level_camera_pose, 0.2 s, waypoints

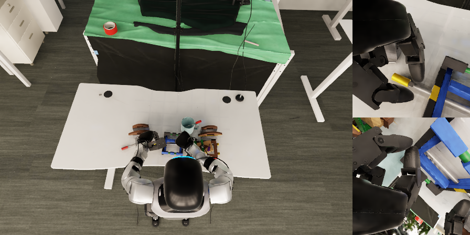R 71 1097 454, 20 91 36, -87 -1 50, 0, tips 5 79 127, 5 86 121, -44 44 62. L -83 1109 457, 38 92 -5, -11 -1 -99, 17, tips 17 -70 128, 17 -90 131, -33 -36 59. Camera 1129, 2 87 50, 100 -2 0
R518774363520591536413499550000t500500500i500500500m500500500 L479777364538592495489499401017t500500500i500500500m500500500

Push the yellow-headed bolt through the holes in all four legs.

R518774364520591537414499550000 L479777365538592495490499401024
